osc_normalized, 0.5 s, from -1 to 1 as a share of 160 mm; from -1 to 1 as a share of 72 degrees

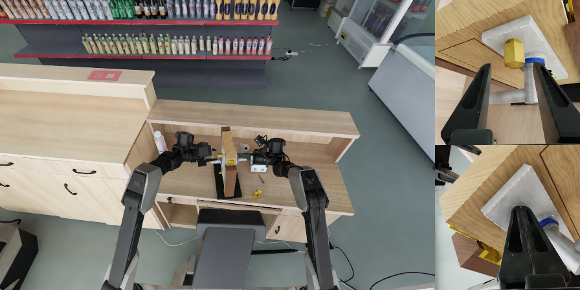R 510 -86 281, 32 93 -20, 77 -37 -52, 0. L 498 30 297, 37 -82 -43, -86 -13 -50, 36. Camera -59 5 1013, 65 1 -76, 1 -100 0

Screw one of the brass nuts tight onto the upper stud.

[0.000, 0.000, 0.000, 0.000, 0.000, 0.000, 1.00, 0.029, -0.008, -0.008, -0.141, 0.194, 0.064, 0.31]
